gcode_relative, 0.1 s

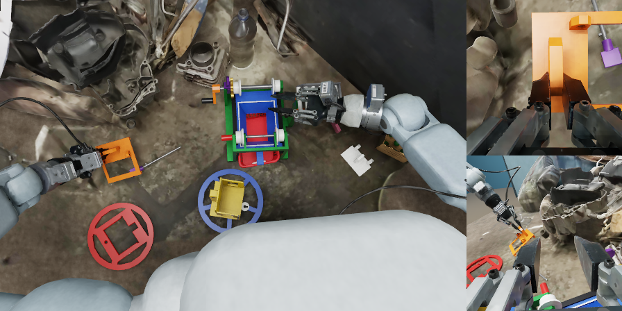R 416 -80 332, 25 95 -17, 95 -28 -15, 34. L 382 392 132, 43 -41 -80, -90 -20 -38, 10. Camera 104 48 1194, 22 -2 -98, -9 -100 0

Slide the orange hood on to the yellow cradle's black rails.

T1 G91 G1 X-4.3 Y2.1 Z2.5 A2.7 B2.2 C-1.8 S35.2
T2 G91 G1 X-0.2 Y-11.8 Z7.3 A-0.3 B-2.6 C-0.4 S0.0
